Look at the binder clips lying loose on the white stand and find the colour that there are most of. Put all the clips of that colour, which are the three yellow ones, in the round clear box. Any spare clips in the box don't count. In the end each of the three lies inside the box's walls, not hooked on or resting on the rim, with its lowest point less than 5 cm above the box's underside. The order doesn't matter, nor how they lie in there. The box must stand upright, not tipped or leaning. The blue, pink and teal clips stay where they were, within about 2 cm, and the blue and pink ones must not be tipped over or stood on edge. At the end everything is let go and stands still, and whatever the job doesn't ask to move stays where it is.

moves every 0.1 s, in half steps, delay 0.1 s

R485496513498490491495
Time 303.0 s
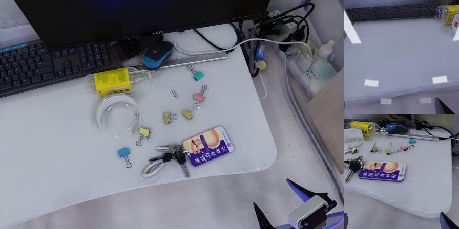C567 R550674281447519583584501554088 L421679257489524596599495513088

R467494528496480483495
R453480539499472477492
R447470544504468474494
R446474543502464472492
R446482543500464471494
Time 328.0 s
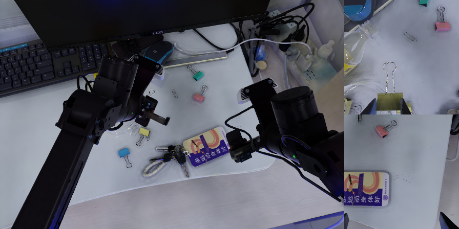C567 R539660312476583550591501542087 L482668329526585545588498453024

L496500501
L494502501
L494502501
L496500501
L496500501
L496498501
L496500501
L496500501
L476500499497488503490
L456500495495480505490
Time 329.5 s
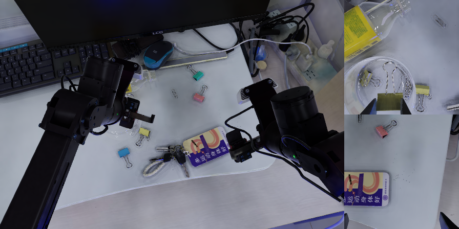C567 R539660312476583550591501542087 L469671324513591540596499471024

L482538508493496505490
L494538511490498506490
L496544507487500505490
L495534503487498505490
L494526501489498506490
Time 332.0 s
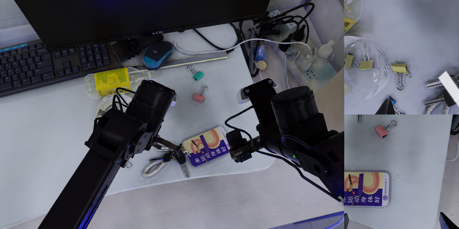C567 R539660312476583550591501542087 L482671314495591540590521462000

L499520504500500508500
L495522505500500508500
L492526507500500510500
L494524507500498508500
L495518505500498508500
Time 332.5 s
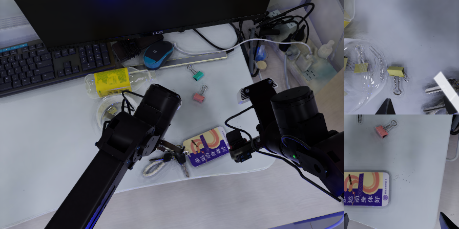C567 R539660312476583550591501542087 L483674315493591540589524461000

L495518503500500508500
L493520505500500508500
L493518505500500508500
L493512505501500506500
L493508503
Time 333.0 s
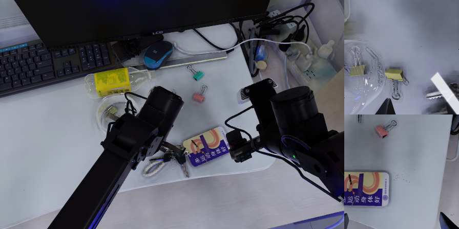C567 R539660312476583550591501542087 L483677315491591540588526460000

L493506503
L493506503
L493506503
L493506503
L494506501
L492506500
L494504501
L496502501
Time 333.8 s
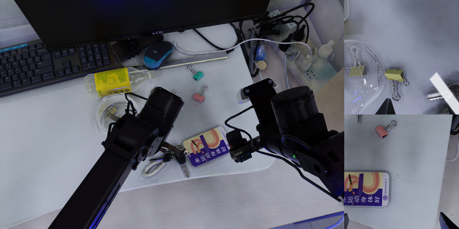C567 R539660312476583550591501542087 L483678315491591540588526460000

L495500503
L495500503
L494502501
L494502501
L494502501
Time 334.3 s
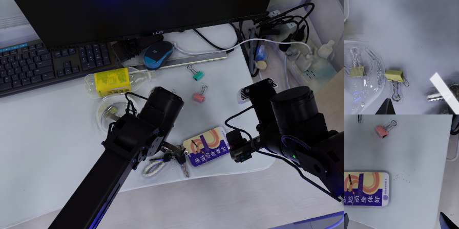C567 R539660312476583550591501542087 L483678315491591540588526460000

L494500501
L494500501
L494500501
L496500501
L494500501
L494502501
L494502501
L494502501
L494500501
L494500501
L492516508
L488532516499502504500
L489542520
L489542520499504504500
L494534517
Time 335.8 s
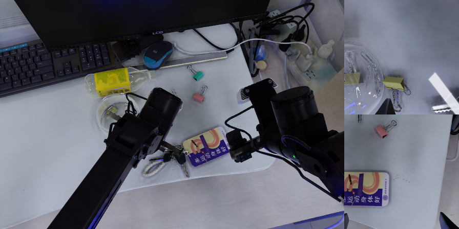C567 R539660312476583550591501542087 L481684318490591540587528459000

L497528514
L498522510
L497518505
L497512503
L500508502
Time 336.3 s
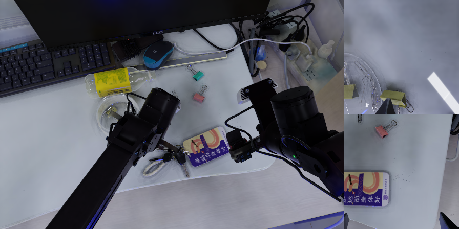C567 R539660312476583550591501542087 L481688320490591540586528458000

L505506497
L511504496
L516504493
L521504490
L519504490
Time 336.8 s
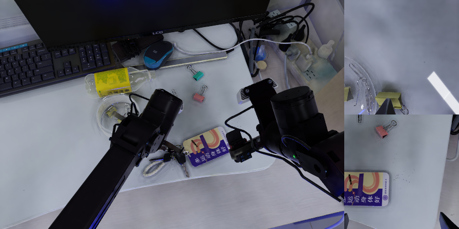C567 R539660312476583550591501542087 L484688319491591540586527457000

L512504490
L501502494
L497500497
L495484495500496500500
L496468491
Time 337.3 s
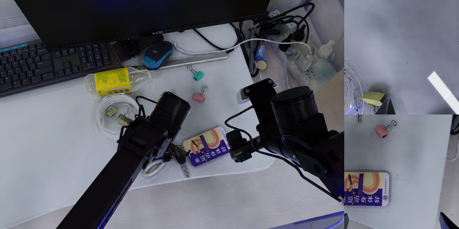C567 R539660312476583550591501542087 L486688318492591540586527457000

L497462485497498495518
L500458480495498493518
L500466482495498493532
L497474485495498493520
L498486489497500495510
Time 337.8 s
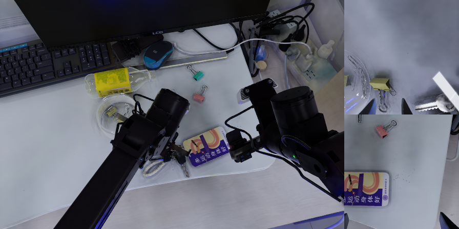C567 R539660312476583550591501542087 L487682315495592538587523457031

L499492494
L497494497
L497496497
L497496497
L497496497
L497496497
L497496497
L497496497
L496496499
L498494500
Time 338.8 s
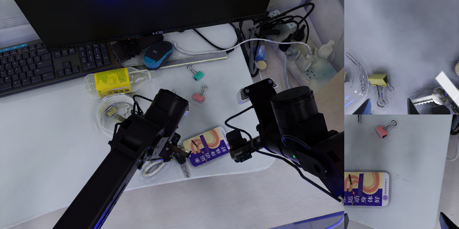C567 R539660312476583550591501542087 L487681314496593537587521456036

L498494500
L498494500
L498494500
L498494500
L498496500
L498496498
L497498497
L496498499
L496498499
L498496498
L498496498
L498496500
L496496499
L496496499
L498498498
L498498498
L492498500500498502465
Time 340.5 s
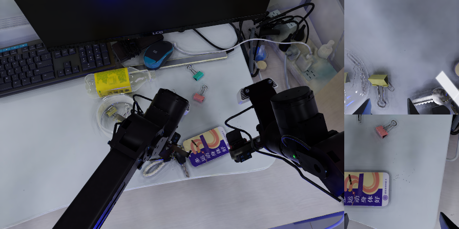C567 R539660312476583550591501542087 L487680314496593538588521456036

L487500503502498502465
L482508508501498504478
L476512515503498507500
L475516521505498507500
L477526522504500509500
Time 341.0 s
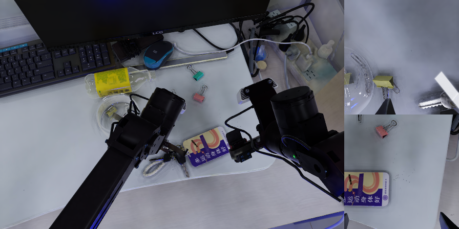C567 R539660312476583550591501542087 L485682316495592538588522457000

L482528519503500507500
L486528517
L489522512
L492518508
L495516505
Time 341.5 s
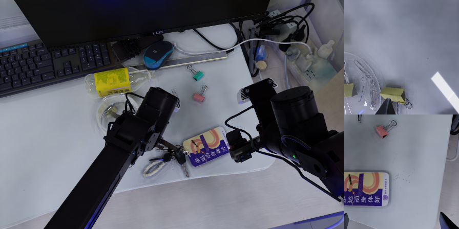C567 R539660312476583550591501542087 L481687320493592539587525458000

L495516503
L496516501497500503500
L496512501
L501512496
L508510492
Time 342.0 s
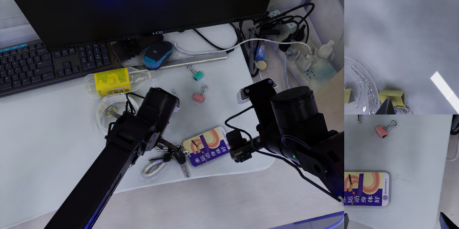C567 R539660312476583550591501542087 L482689321493591540587525458000

L513508488
L517510487
L514508491
L508506493
L506504493
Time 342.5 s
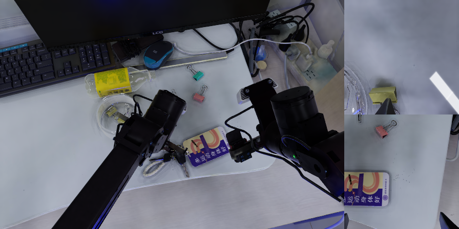C567 R539660312476583550591501542087 L485690319493592539586526456000

L508504493
L505504495
L501504496
L496502499
L494502499
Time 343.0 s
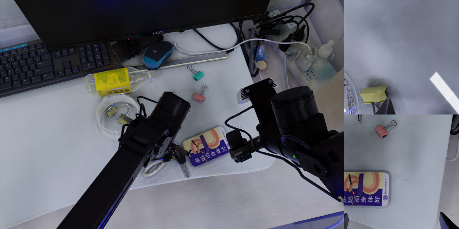C567 R539660312476583550591501542087 L487690318493592539586525456000

L494502499
L494502499
L494502499
L494502499
L494502499
L496502499
L496502499
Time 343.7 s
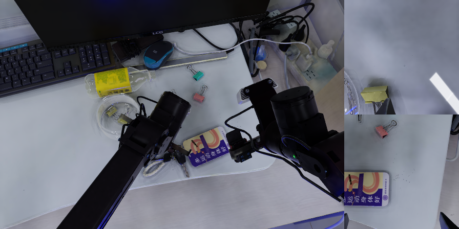C567 R539660312476583550591501542087 L487690318492592539586525457000

L496502499
hold
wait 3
L498492500502498502500
L496482499503496505500
L487480501505494507500
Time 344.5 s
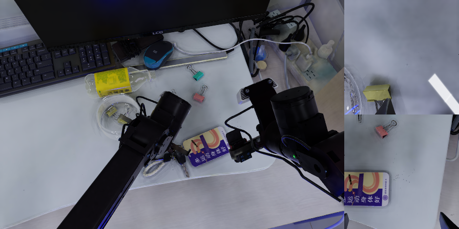C567 R539660312476583550591501542087 L486689318490592539587527458000

L481482502506492510500
L474494507506492510500
L475502511507492508500
L481508510503496503500
L487506514
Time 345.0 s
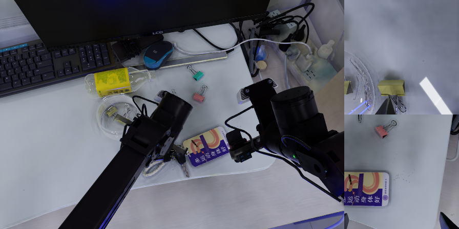C567 R539660312476583550591501542087 L483689319482590541586534463000

L492504510
L496504507
L497506503
L500506502
L504506501
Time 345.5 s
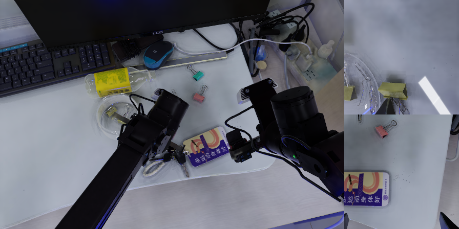C567 R539660312476583550591501542087 L481689321482589542587535464000

L510506502
L518506504
L520506504
L520506500
L519508498
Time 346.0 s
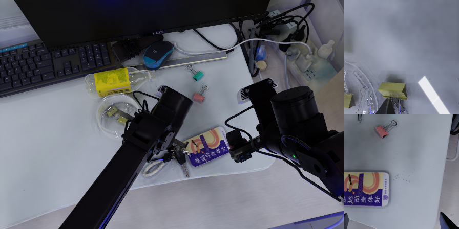C567 R539660312476583550591501542087 L484689323482588543587535465000

L511508496
L505508495
L506490491495500495500
L507472485496502491500
L510464482496502483518
